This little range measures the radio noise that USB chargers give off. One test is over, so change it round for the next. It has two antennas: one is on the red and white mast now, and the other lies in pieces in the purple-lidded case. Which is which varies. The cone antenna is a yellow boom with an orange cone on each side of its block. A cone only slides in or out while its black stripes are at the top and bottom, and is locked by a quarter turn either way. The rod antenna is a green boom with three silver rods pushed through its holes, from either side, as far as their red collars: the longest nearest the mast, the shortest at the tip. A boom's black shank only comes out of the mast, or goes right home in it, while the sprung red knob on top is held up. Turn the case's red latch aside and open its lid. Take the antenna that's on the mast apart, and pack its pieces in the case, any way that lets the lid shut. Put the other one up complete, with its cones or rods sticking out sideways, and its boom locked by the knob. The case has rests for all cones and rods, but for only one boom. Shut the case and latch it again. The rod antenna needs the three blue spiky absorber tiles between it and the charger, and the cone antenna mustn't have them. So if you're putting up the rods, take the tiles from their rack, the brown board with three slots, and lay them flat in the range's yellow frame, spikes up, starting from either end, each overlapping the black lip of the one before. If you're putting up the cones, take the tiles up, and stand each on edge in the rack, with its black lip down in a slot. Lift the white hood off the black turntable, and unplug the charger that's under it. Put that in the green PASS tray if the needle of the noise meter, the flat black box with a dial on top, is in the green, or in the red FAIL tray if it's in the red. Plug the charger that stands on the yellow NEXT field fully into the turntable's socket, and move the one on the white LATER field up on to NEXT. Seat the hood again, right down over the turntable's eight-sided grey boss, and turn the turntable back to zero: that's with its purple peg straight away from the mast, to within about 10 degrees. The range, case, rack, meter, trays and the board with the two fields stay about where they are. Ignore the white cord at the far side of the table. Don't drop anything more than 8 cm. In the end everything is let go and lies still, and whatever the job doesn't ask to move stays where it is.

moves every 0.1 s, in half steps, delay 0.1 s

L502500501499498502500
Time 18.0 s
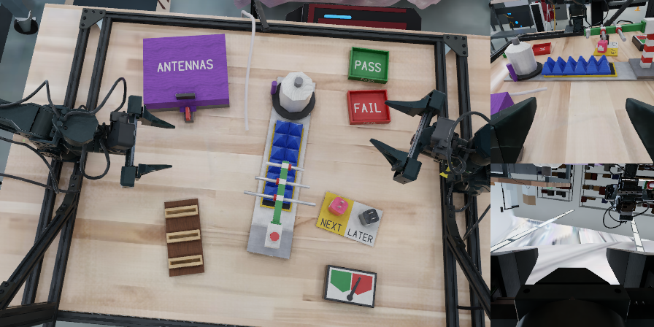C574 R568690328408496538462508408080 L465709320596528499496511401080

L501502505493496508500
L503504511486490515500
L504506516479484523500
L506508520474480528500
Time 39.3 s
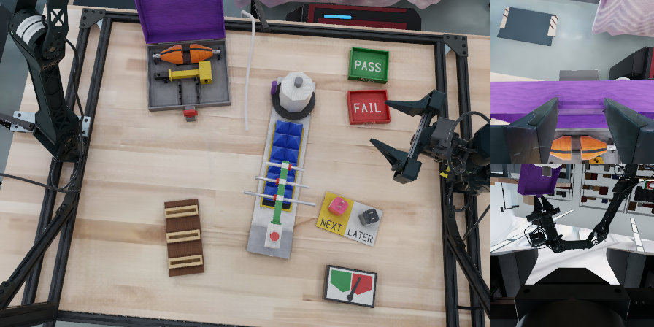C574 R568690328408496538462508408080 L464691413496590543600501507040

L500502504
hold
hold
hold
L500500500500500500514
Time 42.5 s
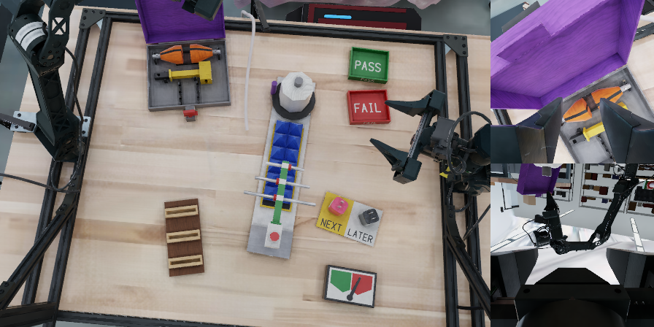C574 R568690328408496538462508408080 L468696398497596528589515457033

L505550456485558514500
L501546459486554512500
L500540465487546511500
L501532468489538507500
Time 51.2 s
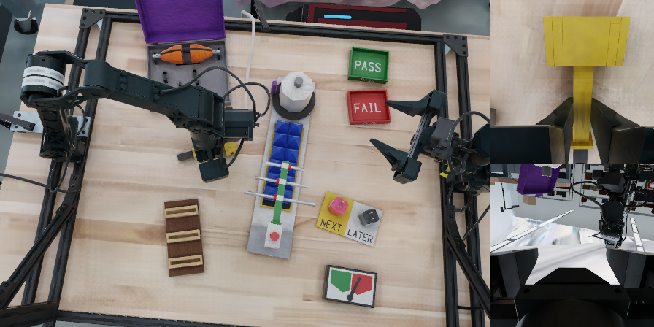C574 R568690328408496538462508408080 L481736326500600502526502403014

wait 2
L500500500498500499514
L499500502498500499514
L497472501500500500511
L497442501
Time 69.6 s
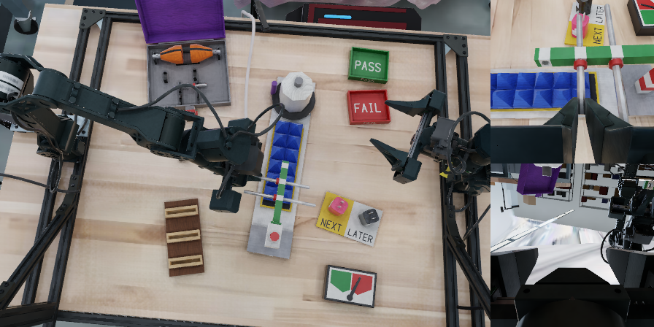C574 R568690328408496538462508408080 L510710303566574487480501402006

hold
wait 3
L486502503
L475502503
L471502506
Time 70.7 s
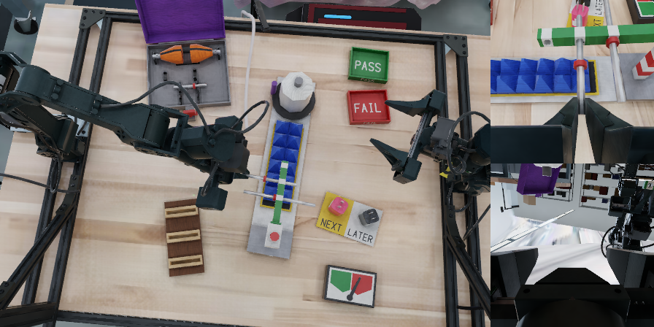C574 R568690328408496538462508408080 L503710305566574487480501402006

L472498504
L471496506
L471494506
L471494506
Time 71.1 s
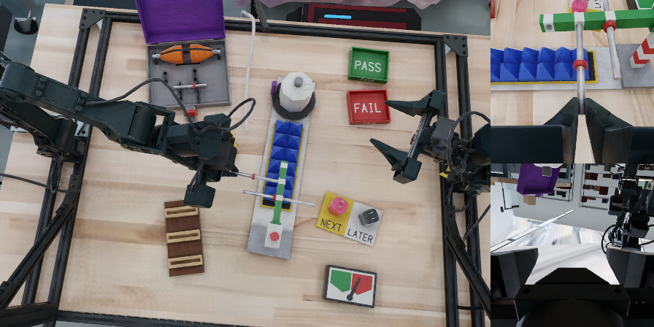C574 R568690328408496538462508408080 L497710306566574488480501402006

L474494505
L474494505
L482494503
L490456501
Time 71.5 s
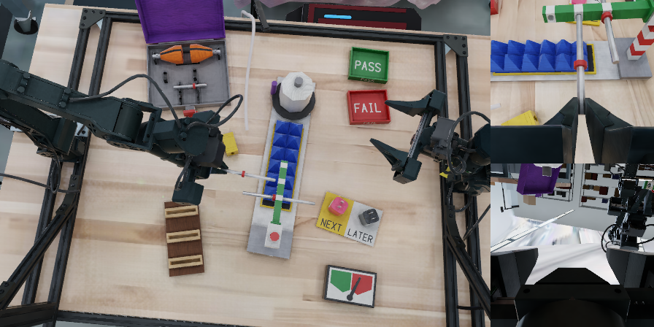C574 R568690328408496538462508408080 L492709307566574488480501402006

L496416500
L497434501
L500476500
hold
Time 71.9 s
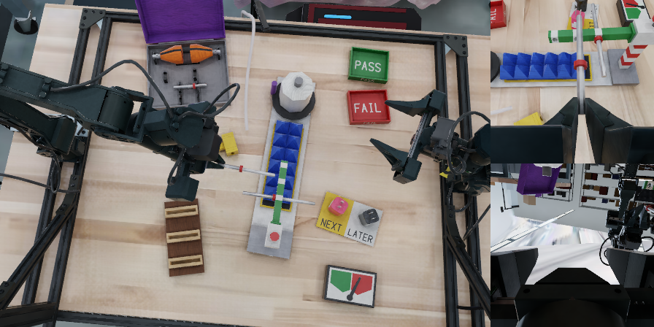C574 R568690328408496538462508408080 L491698307566574487480501402006

hold
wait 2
L500502507
L498510522502498501495
L495524546502496504495
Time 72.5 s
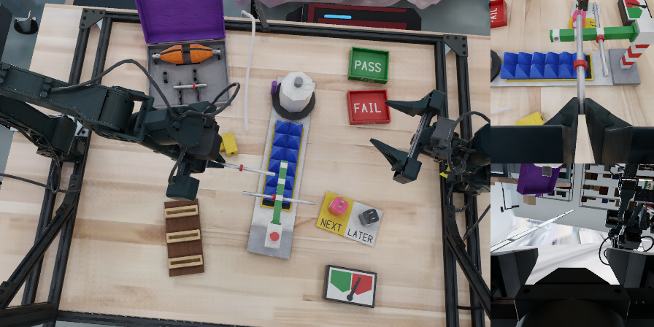C574 R568690328408496538462508408080 L491699308566574488481501402006

L492534568502494504495
L485542587502492504495
L474550597502490504495
L466554603502490504495
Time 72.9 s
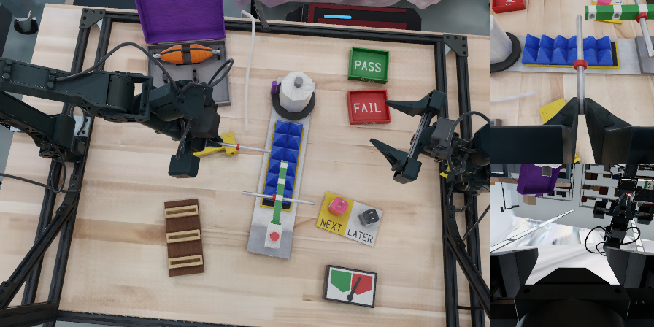C574 R568690328408496538462508408080 L490704320565576492485502401006

L455558606501488505495
L444556604501488503495
L436556595499488502495
L431554587500488500495
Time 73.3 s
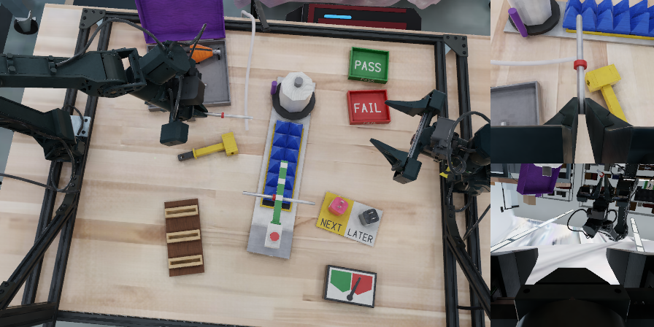C574 R568690328408496538462508408080 L481715341563577497493502400006

L428550573501488498495
L429544560499488497495
L434540547499488497495
L441534537500488496495
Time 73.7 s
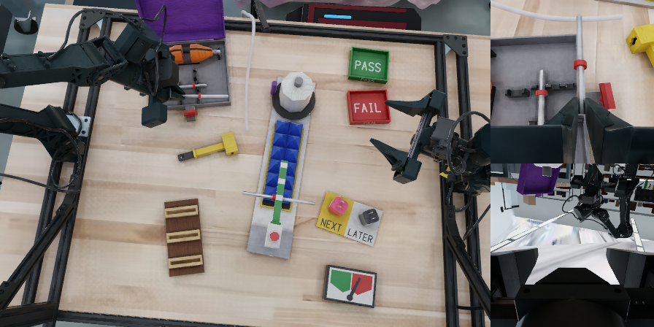C574 R568690328408496538462508408080 L465726357565576503503501400006

L452526525500492496495
L465518516499494497495
L480510509
L491506504
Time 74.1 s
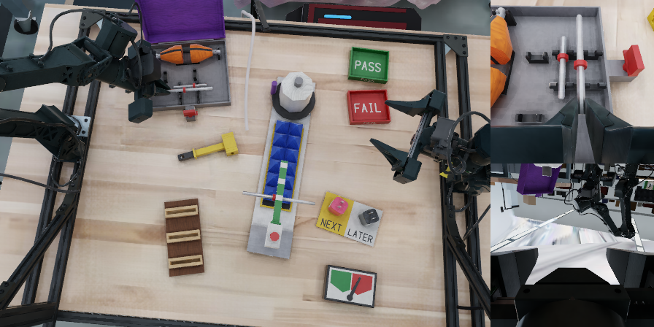C574 R568690328408496538462508408080 L457730362566575506509500400006

hold
hold
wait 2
L500504500
L501506498
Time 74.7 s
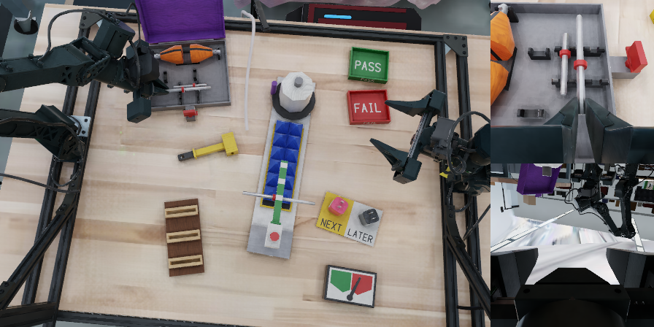C574 R568690328408496538462508408080 L456731362566574506509500400006

L500510500
L500510500
L500510500503500499495
L500510500
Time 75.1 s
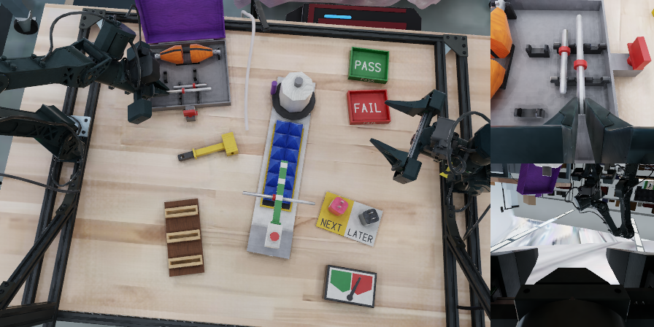C574 R568690328408496538462508408080 L456732362567574506509500400006

L500510500
L500510500
L498510499
L500506500
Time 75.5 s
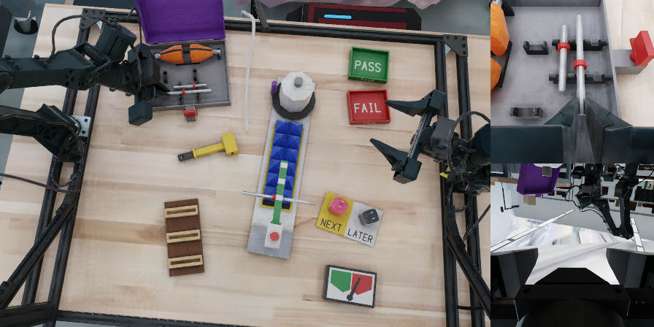C574 R568690328408496538462508408080 L456734362567574507509501400006

hold
hold
hold
hold
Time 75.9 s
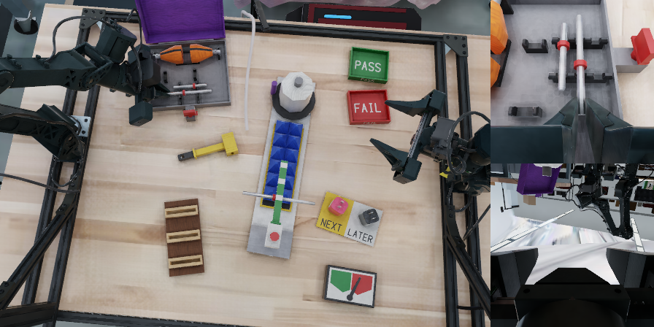C574 R568690328408496538462508408080 L456735362567574507509501400006

L500502500500502500514
L498502499500500500508
L498460499500500500514
L498418499500500500508
L500438500500500500506
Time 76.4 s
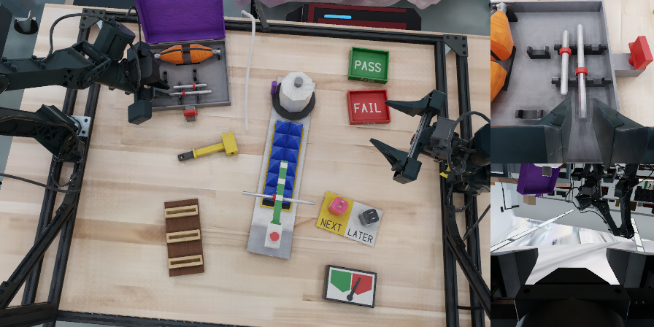C574 R568690328408496538462508408080 L456730362567574507509502400019

L501478498
hold
hold
hold
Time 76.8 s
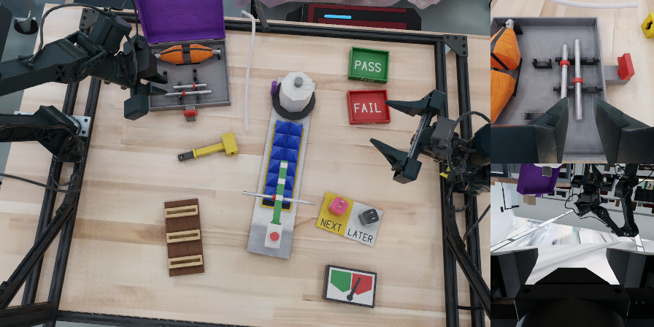C574 R568690328408496538462508408080 L456725362567574507508501400022

L504498500
L514494497499502502500
L528486491499506502500
L544480485498508503500
L559476475499508506500
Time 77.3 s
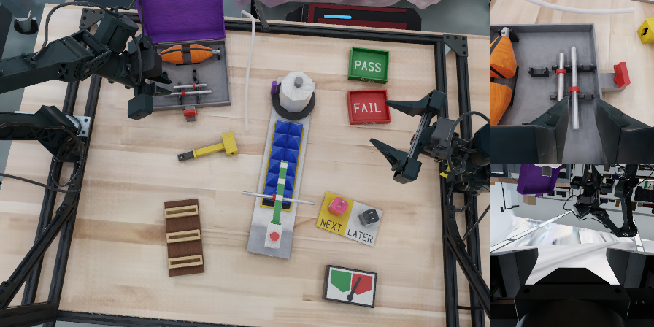C574 R568690328408496538462508408080 L460723360566575504506501400022

L573472464499508506500
L581468451499510506500
L588462439500512504500
L591462422500512504500
